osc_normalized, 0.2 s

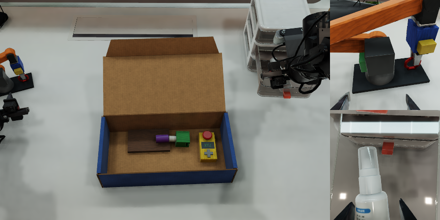R 546 -297 75, 51 7 -86, 12 -99 -1, 45. L 511 412 40, 94 19 -29, 20 -98 0, 57. Camera 11 -7 698, 58 0 -82, 0 -100 0

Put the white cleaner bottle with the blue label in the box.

[-0.003, -0.001, 0.000, -0.008, -0.005, -0.001, 0.67, 0.000, 0.000, 0.000, 0.000, 0.000, 0.000, -0.32]
